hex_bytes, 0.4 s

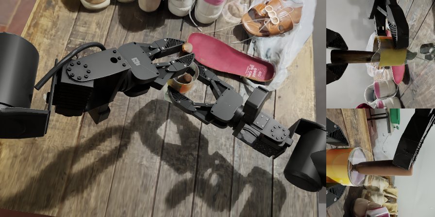R 96 597 281, -78 16 61, 61 0 79, 65. L 87 485 282, 74 41 53, -58 0 82, 26. Camera 710, 9 94 32, 100 -9 0

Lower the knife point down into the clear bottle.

8008008008008008007158827F584080A8037FCEE6
